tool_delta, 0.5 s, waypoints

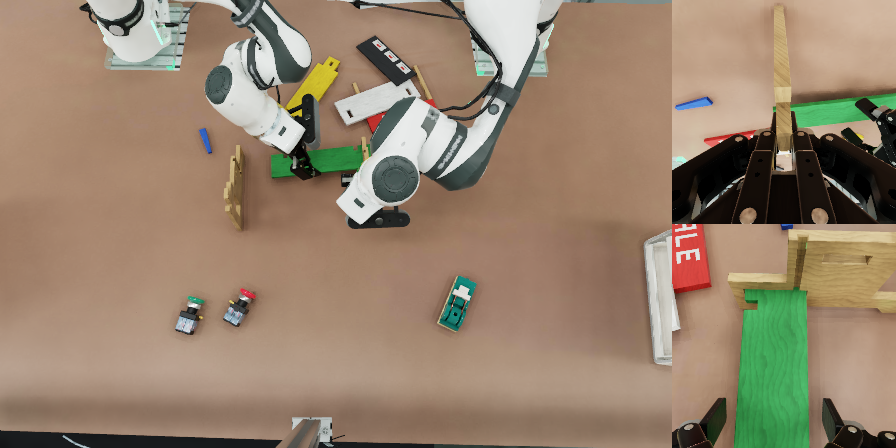R -51 993 524, 48 88 3, 6 0 -100, 82. L 71 913 432, -2 90 44, -100 -1 -3, 11. Camera 1033, 0 94 34, 100 0 0

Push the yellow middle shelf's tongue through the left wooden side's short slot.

R504444450511494474507 L502501501500501499489
